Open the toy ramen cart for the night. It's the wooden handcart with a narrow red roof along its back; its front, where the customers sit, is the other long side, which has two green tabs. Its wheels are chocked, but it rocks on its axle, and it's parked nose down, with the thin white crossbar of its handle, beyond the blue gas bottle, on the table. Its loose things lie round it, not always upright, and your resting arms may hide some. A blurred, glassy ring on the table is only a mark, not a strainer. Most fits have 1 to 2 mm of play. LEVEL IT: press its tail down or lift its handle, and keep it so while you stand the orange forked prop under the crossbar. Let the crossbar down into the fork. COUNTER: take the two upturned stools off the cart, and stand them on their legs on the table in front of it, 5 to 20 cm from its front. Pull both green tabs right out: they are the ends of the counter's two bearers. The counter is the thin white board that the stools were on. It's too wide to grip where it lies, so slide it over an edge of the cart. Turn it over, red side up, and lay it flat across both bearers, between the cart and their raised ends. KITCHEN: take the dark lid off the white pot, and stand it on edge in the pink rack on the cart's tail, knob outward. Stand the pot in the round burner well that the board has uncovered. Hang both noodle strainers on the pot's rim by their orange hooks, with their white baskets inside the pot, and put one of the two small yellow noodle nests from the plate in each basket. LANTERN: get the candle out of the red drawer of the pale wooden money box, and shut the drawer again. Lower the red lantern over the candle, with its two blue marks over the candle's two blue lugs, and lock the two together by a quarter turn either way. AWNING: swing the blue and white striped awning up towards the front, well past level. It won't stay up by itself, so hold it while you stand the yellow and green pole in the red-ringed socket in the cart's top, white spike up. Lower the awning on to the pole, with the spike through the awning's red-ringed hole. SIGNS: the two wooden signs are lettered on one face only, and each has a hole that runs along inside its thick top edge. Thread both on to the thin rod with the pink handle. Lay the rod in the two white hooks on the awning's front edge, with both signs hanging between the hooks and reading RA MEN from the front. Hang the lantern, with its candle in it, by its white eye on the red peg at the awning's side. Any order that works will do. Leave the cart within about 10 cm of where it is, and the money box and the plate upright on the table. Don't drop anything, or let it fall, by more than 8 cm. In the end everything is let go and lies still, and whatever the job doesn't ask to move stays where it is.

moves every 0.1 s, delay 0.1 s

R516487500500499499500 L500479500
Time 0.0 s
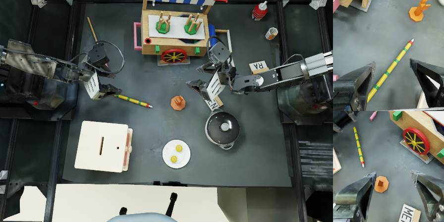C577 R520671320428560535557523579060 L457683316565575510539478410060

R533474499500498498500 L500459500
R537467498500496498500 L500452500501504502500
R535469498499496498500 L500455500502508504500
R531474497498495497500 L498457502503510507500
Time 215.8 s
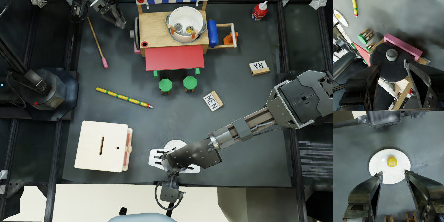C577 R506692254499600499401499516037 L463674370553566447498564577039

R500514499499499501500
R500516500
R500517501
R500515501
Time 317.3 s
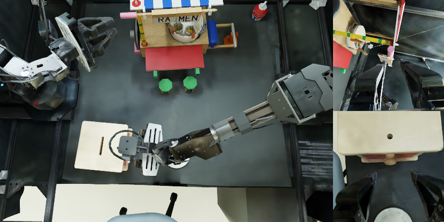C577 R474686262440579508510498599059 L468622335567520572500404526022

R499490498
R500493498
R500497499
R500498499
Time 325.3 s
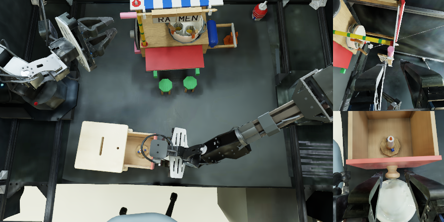C577 R493693260437578507510499599037 L468622335567520572500404526022

R498498499
R498498499
R498498499
R498499499
R498499499
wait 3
R506494500500500500523 L502509488494498502504
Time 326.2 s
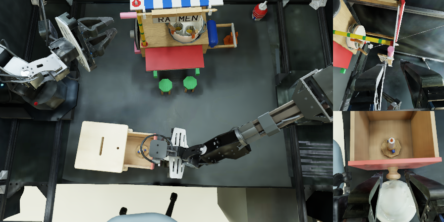C577 R492692260437577507510499600037 L468622335567520572500404526022

R511486500500500500523 L504519476488495505500
R512485499500500500512 L505517475489497505500
R515480497 L506517472488496505500
R518479496 L505520471485494506500
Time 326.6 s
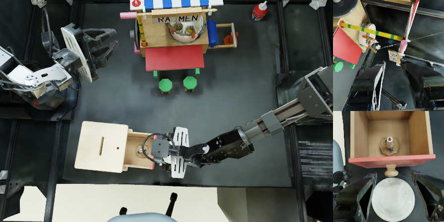C577 R494690260437578507510499599059 L469628329562531572504407537026

R515481497 L505516474488496505500
R517481509 L504515476489497504500
R522482521 L504515476488496504500
R524480529 L504517473487496504500
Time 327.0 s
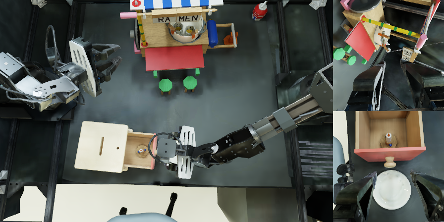C577 R500684262437578507509499600059 L470635320554547570508414551026

R517485524 L503511480491497503500
R517487526 L503510481491497503500
R521487528 L504513478489496503500
R525484532 L504516474487495504500
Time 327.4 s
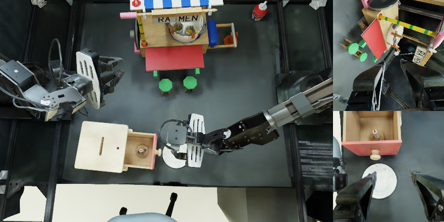C577 R506679270437577506509499600059 L471641314548557567510421561026

R518489525 L503510480490497503500
R518490525499502499500 L503510480490497503500
R522491528499502498500 L503513477488496503500
R525489533499503499500 L504515473487495504500
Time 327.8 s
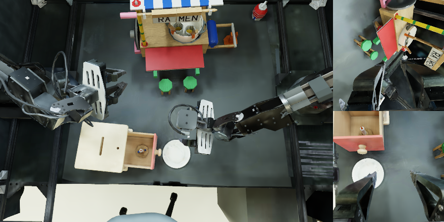C577 R512674279437578507509499600059 L473646307541567562511429570026

R518493525499503499500 L503510480490497502500
R519495525 L503510480490497502500
R523495527499502498500 L503512477488496503500
R526492533499503498500 L504514473487495504500
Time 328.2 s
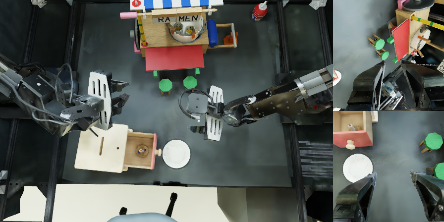C577 R519670288438578507511499599059 L473651300535576555512438578026

R519496525499503498500 L503509480490496502500
R520498524499503498500 L503509481490496502500
R524499528499503497500 L504512478488495503500
R526497534499504497500 L505514474486494504500
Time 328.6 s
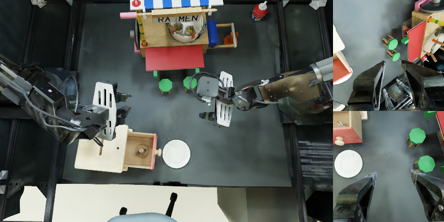C577 R525667298438578508513500599059 L474657293529583548512448584026

R520500525499504498500 L504509482489495502500
R521502524499504497500 L504508482489495502500
R524502526499503497500 L504510478488495503500
R527501534498505497500 L505513474486494504500
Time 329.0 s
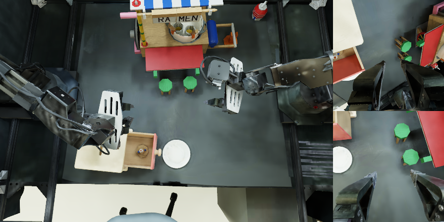C577 R531664306439579510516500599059 L475661287523589540510457590026

R519503525498505497500 L504508481489495502500
R520505524498505496500 L504508481489495502500
R523505526498504496500 L504510478488494503500
R527504533498505496500 L505512474487494503500
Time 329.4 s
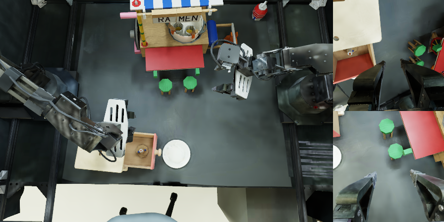C577 R537663316440579512519500598059 L476667281516594531508468594026

R520505523498505497500 L504507481490495502500
R520507522497505497500 L504507480489495502500
R522508524497504496500 L505509477487494503500
R527508533497506495500 L505512474486493504500
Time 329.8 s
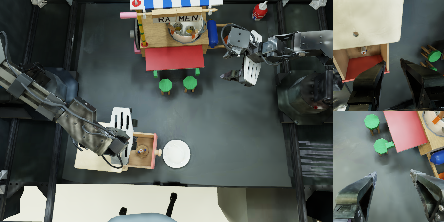C577 R545662327442581514524500597059 L477673273509598519505480598026

R520507523497506496500 L504506480489495502500
R519508521497505496500 L504506479489495502500
R521509523497505496500 L506508476487494503500
R526510531496507496500 L506510473486494504500
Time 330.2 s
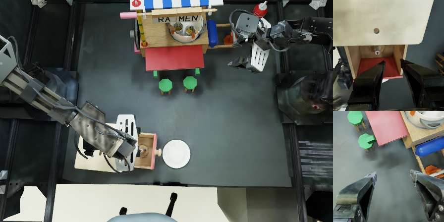C577 R551662335445582516528499596059 L478677267504599510501490599026

R520509521496506497500 L506504480489495502500
R519510520496506497500 L503502488493497500500
R520512522496505496500 L503501493496498499500
R525512531496507496500 L502504496497499499500
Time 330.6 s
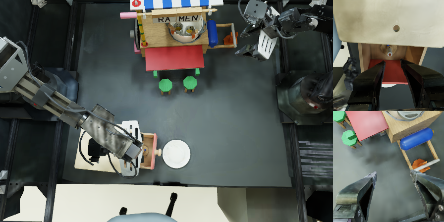C577 R559662346448583519534499594059 L479682262500600501497499600026

R518511521496506496500 L500502497
R517512520495506497500 L499499498
R518512523495506497500 L498497498
R523512532496509497500 L498496499
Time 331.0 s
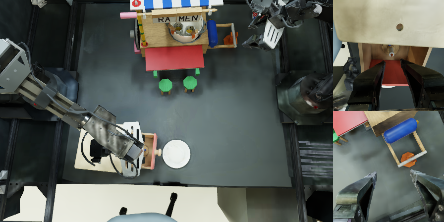C577 R566665355453586521540500592059 L480683262501600501497499600026

R516509523496506498500 L498496499
R514509522496506498500 L499496499
R516510525496506497500 L500496499
R521512532496508497500 L500496499
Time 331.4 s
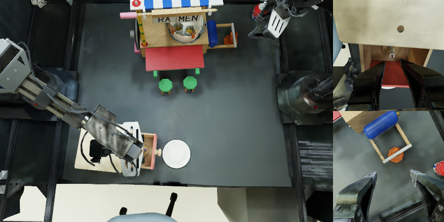C577 R573667365457588523546500589059 L479683261500600499496501600026

R515510523497506498500 L501496500
R515511521496507498500
R516513525496507497500
R521515531496509497500
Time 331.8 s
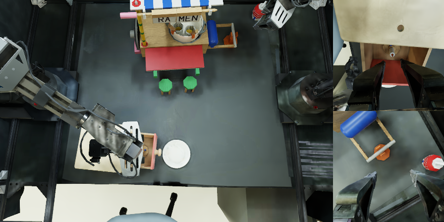C577 R579670374462589524553500585059 L479682261501600499496501600026

R516512522497506498500
R515513522497506498500
R517514526497507497500
R521517531497509497500
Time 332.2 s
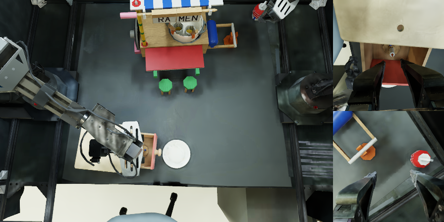C577 R585673382466591525559499581059 L479682261501600499496501600026

R516513522497507498500
R513513519497506498500
R512512519497506498500
R513513519497506498500
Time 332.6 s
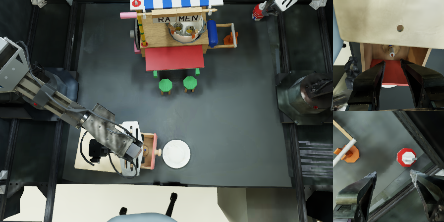C577 R591676390472592526564498577059 L479682261501600499496501600026

R512512516497506499500
R509510513498505499500
R506509510498505500500
R505508508498504500500
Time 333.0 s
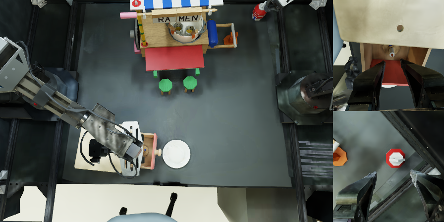C577 R595679396475593526568498573059 L479682261501600499496501600026

R503506504498503500500
R501507502
R499509502
R498512502
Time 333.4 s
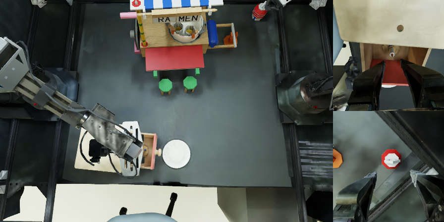C577 R596680398476593526569497572059 L479682261501600499496501600026

R497512501
R497510499
R497506499
R497506498
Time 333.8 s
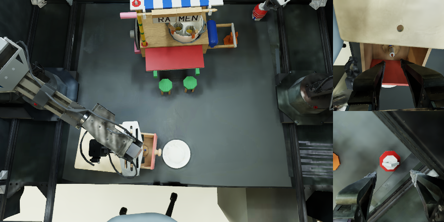C577 R596682399477593527570497571059 L479682261501600499496501600026

R498506497
R498505497
R498505497
R498504498
R499503498
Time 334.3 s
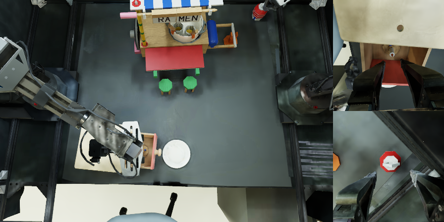C577 R596683399476594526570498571059 L479682261501600499496501600026

R499502498
R499501498
R499501498
R500501498
R500501498
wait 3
L501509501
L501516501500501499500
L500518501
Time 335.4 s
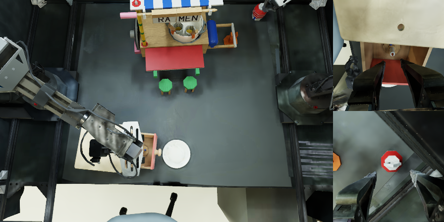C577 R595683398476594525570499571059 L480683261502600498496502600026

L497520502
L496520503
L496519503
L496517503
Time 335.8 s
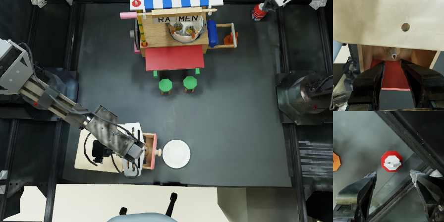C577 R595683398476594525570499571059 L481687261503600498496502600026

L495516503
L495516503
L495516503
L495514503
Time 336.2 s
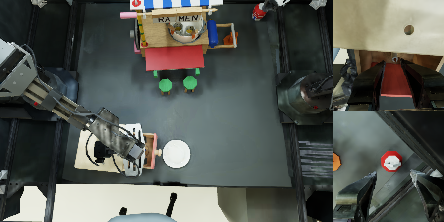C577 R595683398476594525570499571059 L481691261503600498496502600026

L495511503
L495509503
L495508503
L495507503
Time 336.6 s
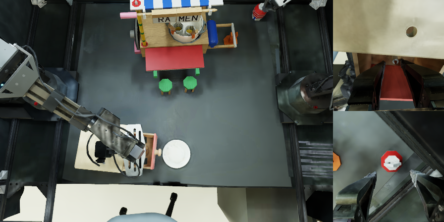C577 R595683398476594525570499571059 L481691261503600498496502600026

L495507503
L496505503
L497503502
L499502501
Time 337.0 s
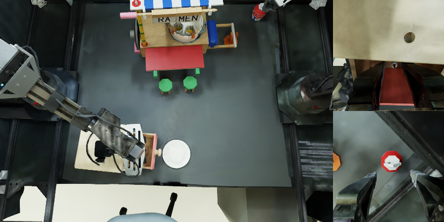C577 R595683398476594525570499571059 L480693261502600499497502600026

hold
hold
L500500500500500500474
L500499500500500500474
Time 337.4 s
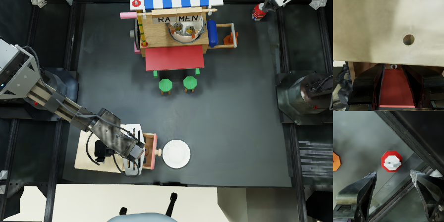C577 R595683398476594525570499571059 L480693261502600499497501600013

L500499500500500500487
L500500500500500500490
L500500500500500500490
L500499500500500500490
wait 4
L500484500
L500468500
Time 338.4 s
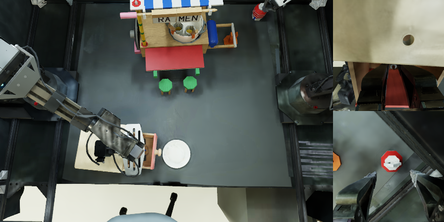C577 R595683398476594525570499571059 L479693262501600499497501600011

L502454498
L504449497
L503449497
L503448497498500498490
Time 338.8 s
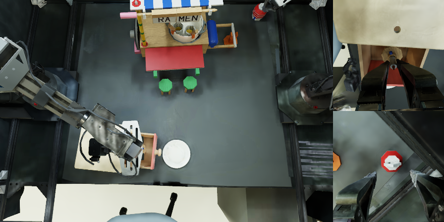C577 R595683398476594525570499571059 L479679262500600500497500600011

L514455504498493498490
L525462512498485498490
L533469518499479498490
L535475520499478499490
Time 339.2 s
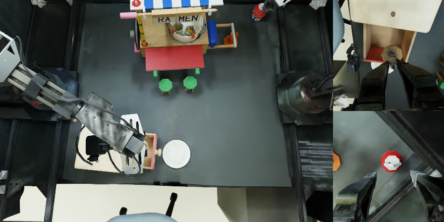C577 R595683398476594525570499571059 L484667265501600499487501599011

L534482519499478500490
L533485518499478500490
L533490519500478499490
L534494518500478499490
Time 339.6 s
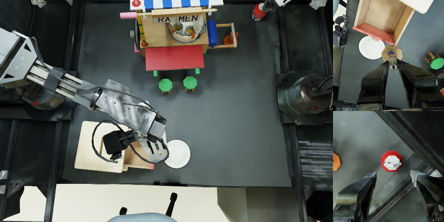C577 R595683398476594525570499571059 L496661274500600500457500590011

L534498519499478499490
L534501519499478499490
L534505520499478499490
L534509519500478499490
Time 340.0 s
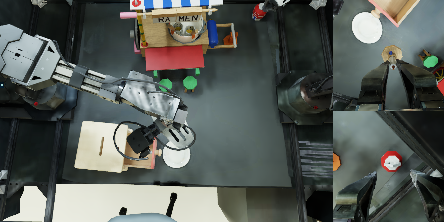C577 R595683398476594525570499571059 L506663280500600500437500578011

L533513518500479499490
L533515518499480498490
L523509512499486498490
L523511512499486498490
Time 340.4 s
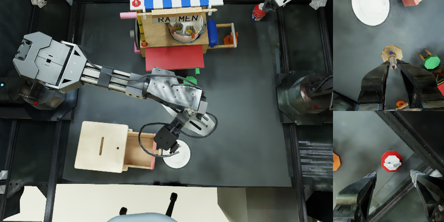C577 R595683398476594525570499571059 L516670288498600501419498558011

L526515511499484498490
L523514510499486498490
L522516512500486498490
L524518512499485497490
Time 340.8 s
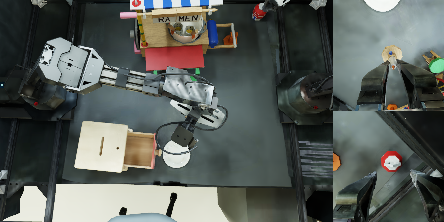C577 R595683398476594525570499571059 L522677291498600501411498546011

L524518512499486498490
L524519512499486497490
L522518510500487497490
L520516508500489498490
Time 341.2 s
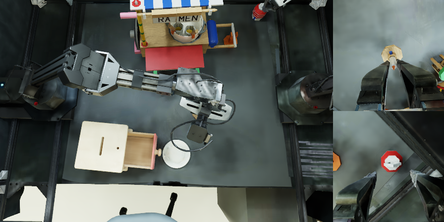C577 R595683398476594525570499571059 L530688296498600501404498528011

L518511507500491497490
L513505505499493497490
L509502502499496497490
L507502500499498497490
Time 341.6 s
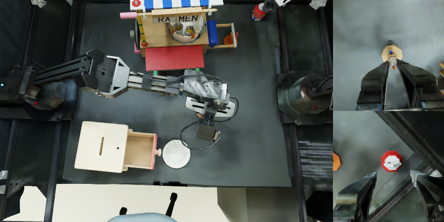C577 R595683398476594525570499571059 L533694299497600501402497521011

L506502499499499497490
L504502498
L503500498
L503500499
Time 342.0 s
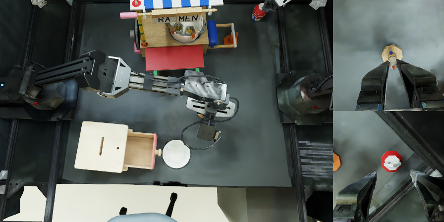C577 R595683398476594525570499571059 L534696299499600500402498521011

L502501499
L502502499
L502501499
L502501499
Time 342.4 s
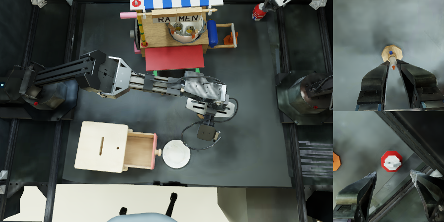C577 R595683398476594525570499571059 L534697299499600500402499521011

L502501499
hold
hold
hold
hold
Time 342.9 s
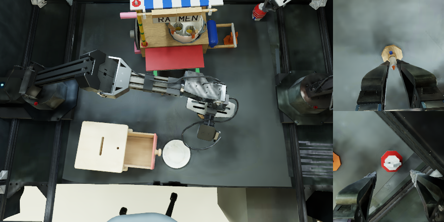C577 R595683398476594525570499571059 L534697299500600500402500521011

L500501499500499500514
L500501499500499500514
L500500499500499500511
L501495499
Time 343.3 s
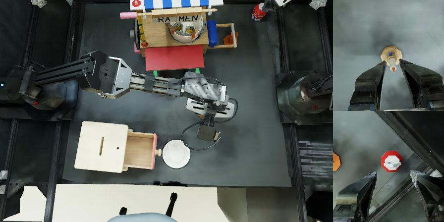C577 R595683398476594525570499571059 L534698298499600500402499520023

L501495499
L501495499
L501495499
L501496499
L501495499
L501496499
L501496499
L501496500
L501497500
L501497500
L500498500
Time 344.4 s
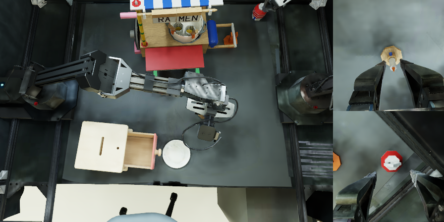C577 R595683398476594525570499571059 L534698298499600500402499519024

hold
hold
hold
hold
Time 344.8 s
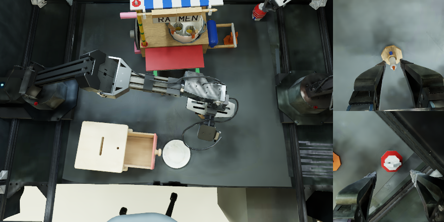C577 R595683398476594525570499571059 L534697298500600500402500519024

L500489500
L500478500
L501469500
L502465500
L492476488500500501500
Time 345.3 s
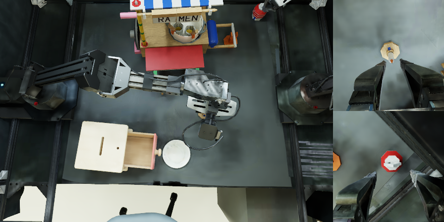C577 R595683398476594525570499571059 L534691299499600500402499519024

L482489477501499504500
L479499470501499505500
L475503465501500507500
L473505466501499508500
